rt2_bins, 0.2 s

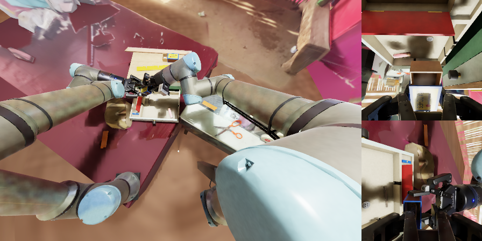R 531 176 185, 6 81 -59, 5 59 81, 30. L 532 188 157, -7 -91 -40, 100 -8 0, 49. Camera 180 -2 680, 30 -3 -95, -3 -100 2

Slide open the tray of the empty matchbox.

0 128 131 126 128 128 128 168 128 128 128 128 128 128 113
